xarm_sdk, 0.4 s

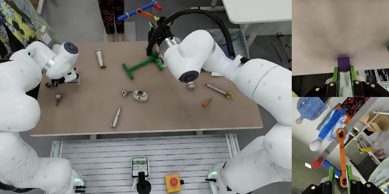R 575 -62 392, 94 28 -19, -33 64 -70, 24. L 510 494 36, 1 54 -84, -100 3 0, 22. Camera -140 -8 1093, 45 -1 -89, -4 -100 -1
right.set_servo_cartesian([575.2, -62.2, 392.3, -105.6, 43.8, -84.6])
right.set_gripper_position(236)
left.set_servo_cartesian([509.6, 493.7, 35.7, -180.0, 32.5, -91.5])
left.set_gripper_position(209)

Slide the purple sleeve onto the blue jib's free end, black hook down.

right.set_servo_cartesian([574.3, -49.7, 397.4, -111.1, 62.5, -93.1])
right.set_gripper_position(277)
left.set_servo_cartesian([517.3, 477.3, 79.1, -177.6, 29.4, -87.9])
left.set_gripper_position(2)
